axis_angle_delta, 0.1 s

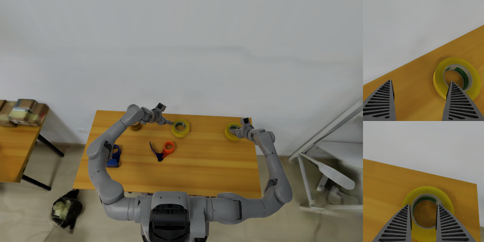R 592 -418 84, 57 14 -81, 24 -97 -1, 55. L 658 73 106, 45 -29 -84, -57 -82 -1, 118. Camera -127 -32 1378, 52 0 -86, 1 -100 1

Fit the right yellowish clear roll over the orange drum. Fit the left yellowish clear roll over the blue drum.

right position: 0.9 -2.1 0.2; rotation: -0.28 0.82 -0.50 1.9; gripper: 5.6
left position: -0.3 -2.6 -1.0; rotation: -0.54 0.73 -0.42 0.9; gripper: 12.0
